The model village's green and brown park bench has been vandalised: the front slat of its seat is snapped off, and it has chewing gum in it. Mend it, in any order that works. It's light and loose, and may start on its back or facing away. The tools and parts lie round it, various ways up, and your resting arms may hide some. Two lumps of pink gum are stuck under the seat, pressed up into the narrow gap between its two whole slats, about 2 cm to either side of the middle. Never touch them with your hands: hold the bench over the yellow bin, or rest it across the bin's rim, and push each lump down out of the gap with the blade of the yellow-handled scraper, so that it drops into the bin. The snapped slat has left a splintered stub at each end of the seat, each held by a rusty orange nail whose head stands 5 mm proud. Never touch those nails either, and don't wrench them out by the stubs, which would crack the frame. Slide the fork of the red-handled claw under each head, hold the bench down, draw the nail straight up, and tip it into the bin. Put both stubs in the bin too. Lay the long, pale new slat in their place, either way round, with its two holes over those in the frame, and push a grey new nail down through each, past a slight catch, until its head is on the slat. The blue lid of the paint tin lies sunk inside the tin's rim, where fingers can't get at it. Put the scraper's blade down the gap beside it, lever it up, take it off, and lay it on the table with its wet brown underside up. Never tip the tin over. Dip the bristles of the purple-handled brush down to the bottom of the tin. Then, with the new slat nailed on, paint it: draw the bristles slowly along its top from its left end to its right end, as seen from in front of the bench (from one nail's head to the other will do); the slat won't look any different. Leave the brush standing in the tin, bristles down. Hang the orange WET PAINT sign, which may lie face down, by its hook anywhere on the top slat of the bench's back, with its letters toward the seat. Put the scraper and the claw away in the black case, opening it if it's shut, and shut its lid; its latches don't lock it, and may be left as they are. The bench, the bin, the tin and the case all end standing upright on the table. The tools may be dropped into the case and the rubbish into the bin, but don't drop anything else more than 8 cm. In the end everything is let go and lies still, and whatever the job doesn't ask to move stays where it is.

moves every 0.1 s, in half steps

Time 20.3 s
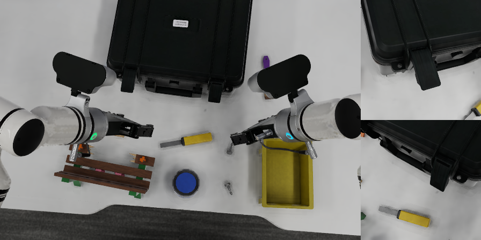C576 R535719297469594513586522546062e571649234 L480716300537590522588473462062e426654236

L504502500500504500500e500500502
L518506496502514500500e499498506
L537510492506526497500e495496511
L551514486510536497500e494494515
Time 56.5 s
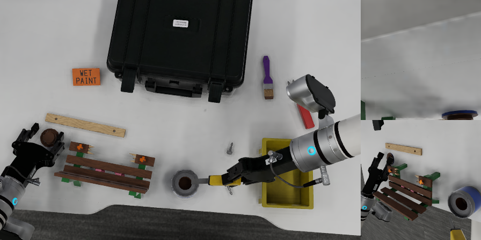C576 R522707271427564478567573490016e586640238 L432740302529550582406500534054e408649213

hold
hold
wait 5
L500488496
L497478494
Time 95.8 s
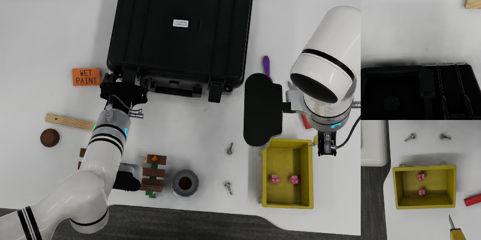C576 R562686288528596497504502600016e583609262 L477716326511559580401500513049e423652239

L502498502500502500460
L502498502500502500460
L496500500500500500463
L498500500500500500468
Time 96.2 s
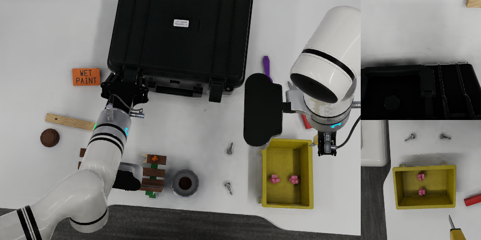C576 R562686288528596497504502600016e583609262 L478716326511559580401500514032e422652239

L498500500500500500468
L498500500500500500468
L498488502494500501490
L500476502488500501490
L500472504486498502490
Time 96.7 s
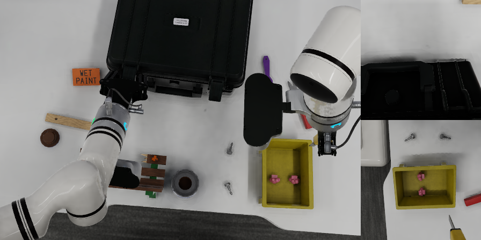C576 R562686288528596497504502600016e583609262 L478713327511563577401500514032e421650242

L500482502492498501490
L500482504492500501490
L501476506488500501490e497476543
L501472508486500502490e499472548
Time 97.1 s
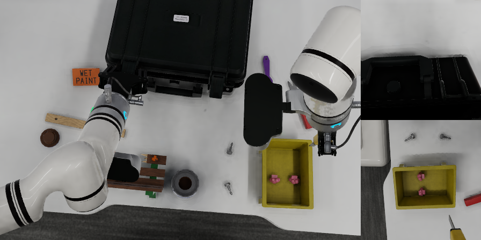C576 R562686288528596497504502600016e583609262 L478709327510569572401500514032e421646248

L501470508486500502490
L503472506486500502490
L503472508486500502490
L503472510486500502490
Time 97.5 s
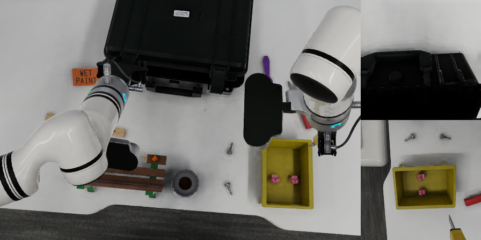C576 R562686288528596497504502600016e583609262 L478703329509576564401500514032e421641256

L503472510486500502490
L503472510486500502490
L503474510486500502490
L503474512486500502490
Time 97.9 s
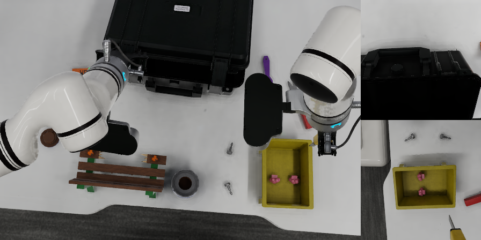C576 R562686288528596497504502600016e583609262 L478698331508582556401500514032e424635263

L503474512486500502490
L504474514486500502490
L504474514486500502490
L503476512488500501490
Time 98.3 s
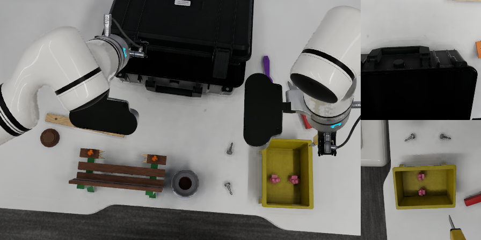C576 R562686288528596497504502600016e583609262 L479693333507587549401500514032e427630269

L504476514486500502490
L504474516486500502490
L504474516486498502490
L503484510492498501490
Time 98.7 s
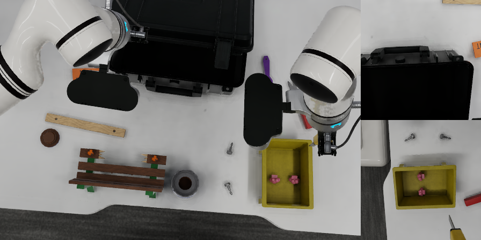C576 R562686288528596497504502600016e583609262 L479688336506592539401500514032e431622274

L502494504
hold
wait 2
R496506496498500504490e506502497
R478520486494498515490e511508493
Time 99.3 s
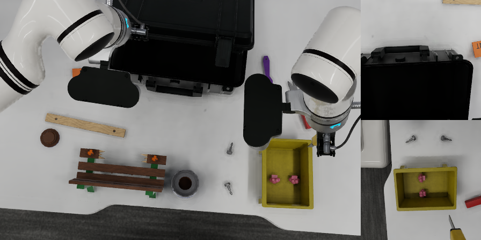C576 R560688287525597496504503600016e583610261 L479688336506592539401500513032e432621275

R457536475487496526490e517518486
R434548467484498538490e520528482
R411554462483500548490e523536475
R395552463484504556490e527542469
